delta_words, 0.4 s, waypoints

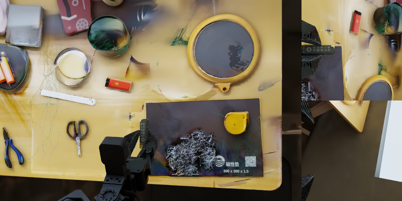R 431 698 71, -31 58 75, 92 1 38, 95. L -187 791 -51, 4 83 55, 100 -2 -3, 21. Camera 863, -21 98 5, 98 21 0

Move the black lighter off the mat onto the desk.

L left 90 down 9 near 76 cw 26 tipleft 1 close 21
